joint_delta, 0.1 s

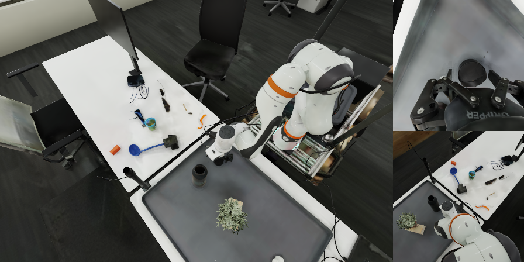R joints -41 13 15 -145 -8 160 -54, 414 -193 18, 0 0 -100, -57 82 0, 88. Camera 771 -6 1002, -35 -38 -86, -74 67 0

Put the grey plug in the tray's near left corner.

R486437522494551441464499
